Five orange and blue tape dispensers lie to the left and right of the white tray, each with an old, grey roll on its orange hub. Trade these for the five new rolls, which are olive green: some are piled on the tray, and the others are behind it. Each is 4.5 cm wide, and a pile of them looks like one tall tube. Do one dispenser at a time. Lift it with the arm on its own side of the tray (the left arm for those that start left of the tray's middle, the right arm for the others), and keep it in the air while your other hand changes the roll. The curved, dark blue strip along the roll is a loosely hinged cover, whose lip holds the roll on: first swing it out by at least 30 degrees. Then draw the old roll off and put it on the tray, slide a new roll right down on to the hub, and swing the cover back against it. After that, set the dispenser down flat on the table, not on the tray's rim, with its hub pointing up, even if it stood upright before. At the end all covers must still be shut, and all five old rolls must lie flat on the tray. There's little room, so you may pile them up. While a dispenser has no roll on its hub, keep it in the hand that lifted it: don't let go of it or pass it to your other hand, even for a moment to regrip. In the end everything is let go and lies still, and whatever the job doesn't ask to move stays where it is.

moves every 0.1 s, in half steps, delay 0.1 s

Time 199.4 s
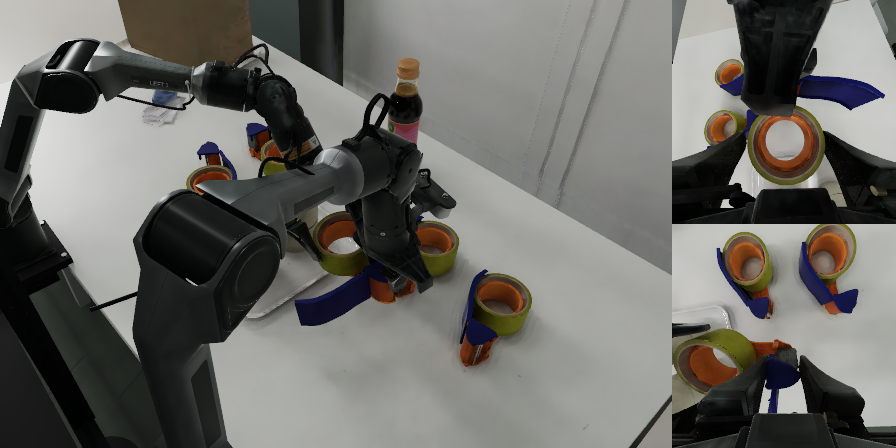C544 R519655386508598515554508417040 L506655404544582464421516441099

L473462522
L459440531
R504504493492490493490 L441426549501500498500
R509508487485478487490 L428422564
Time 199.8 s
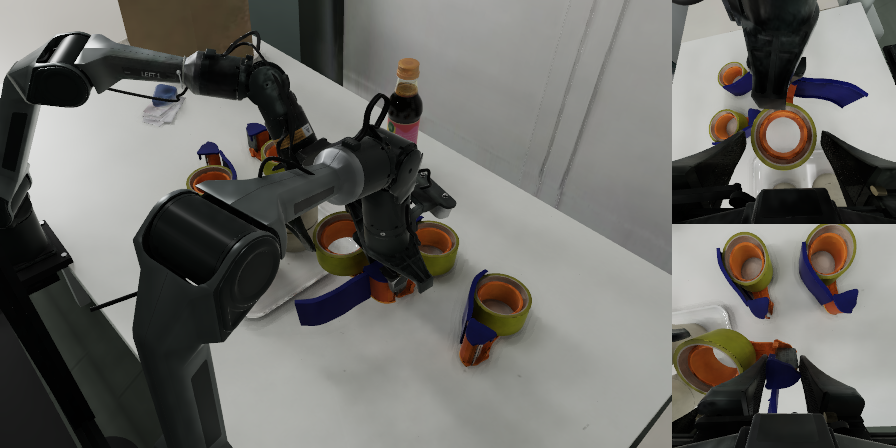C544 R519655386508598515555508417040 L503649406544582463420516442099

R522512474465450470490 L415432572504500498500
R536516462450430456490 L409440570505500497500
R550510461436412446490 L424458553
R557502465430406444490 L441472536501502498500
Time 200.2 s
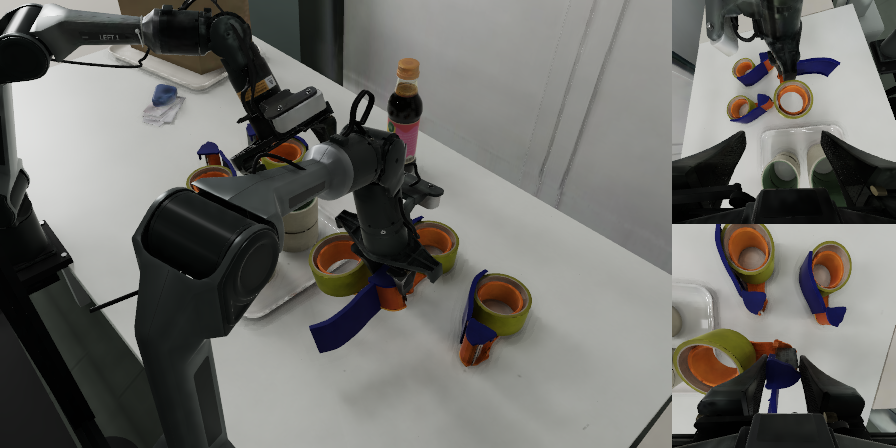C544 R522656384521598503575486435040 L491637417546582466421521442099

R560488478424402441490 L463486518
R560474492424402441490 L478496507
R556458512424404438490 L486498501
R551448526422404437490 L490500499
